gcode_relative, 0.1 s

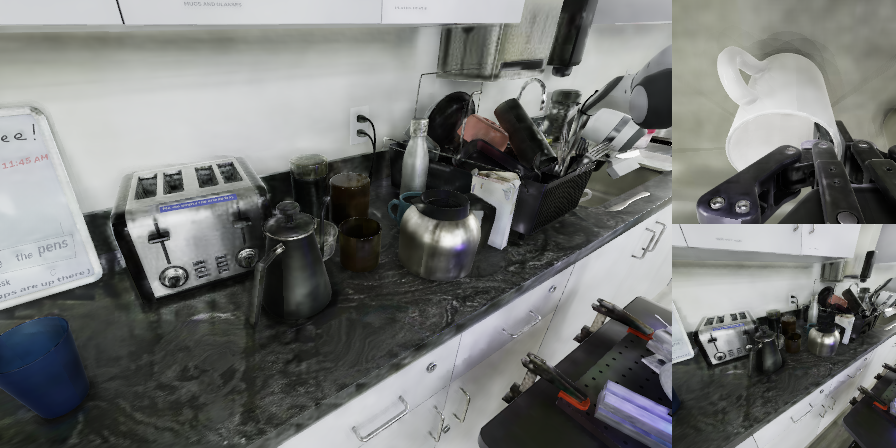R 539 -615 85, 32 -2 -95, 1 100 -1, 9. Camera 54 634 583, 75 -44 -50, -52 -85 -3

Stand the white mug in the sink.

G91 G1 X-0.1 Y0.1 Z-2.6 A0.0 B0.0 C0.0 S0.4
